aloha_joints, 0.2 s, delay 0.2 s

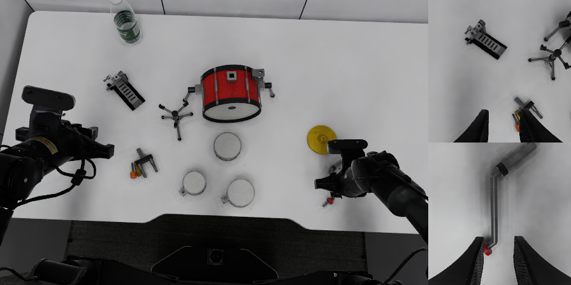R joints 13 92 -39 -8 44 14, 230 -277 59, 0 -7 -100, 7 -100 7, 23. L joints -10 60 -55 0 55 0, 273 270 257, 53 -8 -85, -14 -99 1, 24. Camera 100 16 864, 27 2 -96, 6 -100 0
[-0.182, 1.040, -0.953, 0.003, 0.954, -0.006, 0.24, 0.228, 1.609, -0.686, -0.136, 0.762, 0.245, 0.23]

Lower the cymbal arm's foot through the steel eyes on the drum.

[-0.182, 1.041, -0.953, 0.003, 0.954, -0.006, 0.24, 0.222, 1.693, -0.632, -0.158, 0.623, 0.265, 0.23]
